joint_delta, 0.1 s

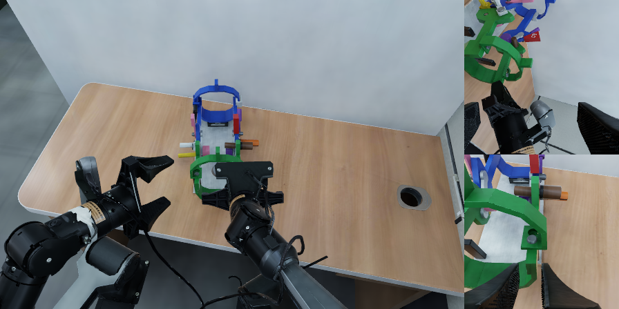R joints 40 47 -18 -42 31 61, 208 -64 122, 71 18 -68, 23 -97 -2, 22. L joints -19 7 -32 -19 53 -81, 112 62 259, 79 -50 -35, 37 -6 93, 91. Camera -178 -117 807, 56 11 -82, 20 -98 1

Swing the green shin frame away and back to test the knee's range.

R514477478539556473501 L500500500500500500501
